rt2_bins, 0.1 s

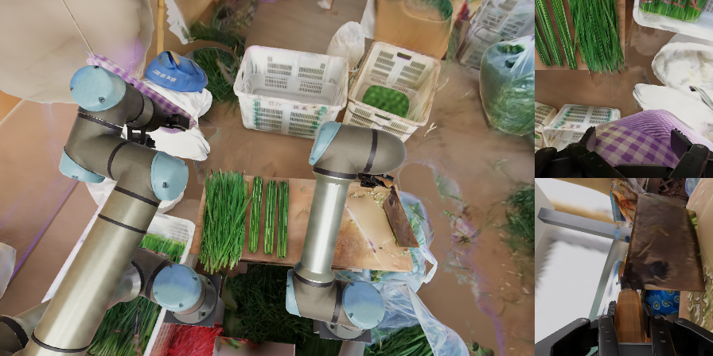R 469 -428 92, -45 -89 6, -24 6 -97, 33. L 375 313 438, 51 0 -86, -1 100 0, 88. Camera -127 2 1028, 52 3 -85, 8 -100 1

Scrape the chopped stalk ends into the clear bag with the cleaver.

0 129 122 128 128 127 125 254 128 128 128 128 128 128 0
